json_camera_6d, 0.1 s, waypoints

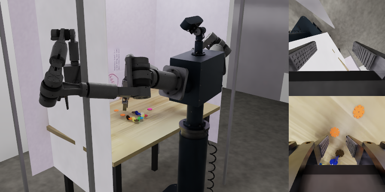R -126 74 2088, -8 93 35, 11 -34 94, 43. L -294 53 1399, 0 94 35, -97 7 -21, 81. Camera 840, 0 -94 -34
{"right": {"position": [-0.126, 0.074, 2.088], "rotation": [-0.990, -0.116, 0.075, 0.110, -0.336, 0.935], "gripper": 0.043}, "left": {"position": [-0.294, 0.053, 1.399], "rotation": [0.223, 0.342, -0.913, -0.975, 0.074, -0.210], "gripper": 0.081}}

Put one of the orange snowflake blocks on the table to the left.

{"right": {"position": [-0.146, 0.100, 2.087], "rotation": [-0.995, -0.095, 0.043, 0.073, -0.341, 0.937], "gripper": 0.044}, "left": {"position": [-0.294, 0.053, 1.399], "rotation": [0.222, 0.342, -0.913, -0.975, 0.074, -0.210], "gripper": 0.081}}
